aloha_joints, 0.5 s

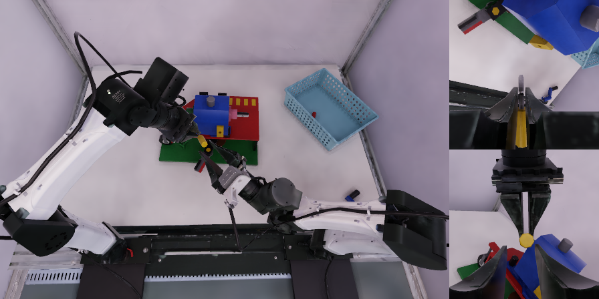R joints 68 72 25 67 14 -37, 198 19 292, 57 75 34, 57 -65 50, 30. L joints -41 89 100 -72 -6 -83, 257 57 284, 45 -26 -86, 57 -66 49, 5. Camera -89 -10 837, 47 -2 -88, -2 -100 1
[-0.713, 1.549, 1.743, -1.250, -0.101, -1.446, 0.06, 1.181, 1.251, 0.428, 1.164, 0.241, -0.639, 0.36]

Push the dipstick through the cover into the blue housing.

[-0.713, 1.549, 1.743, -1.250, -0.101, -1.446, 0.00, 1.173, 1.287, 0.486, 1.150, 0.258, -0.635, 0.35]
